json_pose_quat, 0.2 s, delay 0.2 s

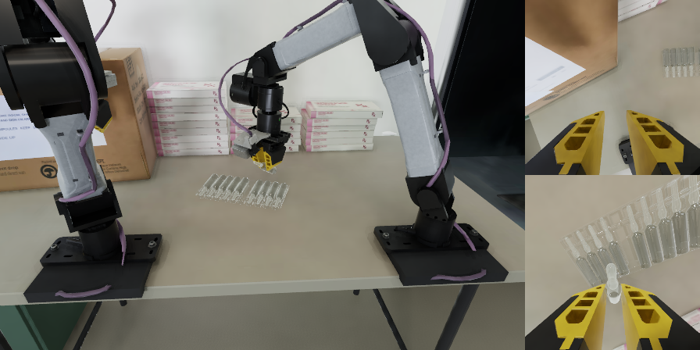R 231 -4 72, -6 6 -100, 65 76 1, 17. L 192 363 192, 41 -14 -90, -33 -95 0, 28. Camera -454 42 411, 88 -5 -47, -5 -100 0
{"right": {"position": [0.231, -0.004, 0.072], "rotation": [0.039, -0.345, -0.937, -0.020], "gripper": 0.017}, "left": {"position": [0.192, 0.363, 0.192], "rotation": [0.036, 0.961, -0.161, 0.221], "gripper": 0.028}}

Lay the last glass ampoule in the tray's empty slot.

{"right": {"position": [0.217, 0.022, 0.068], "rotation": [-0.051, -0.253, -0.966, 0.015], "gripper": 0.002}, "left": {"gripper": 0.029}}
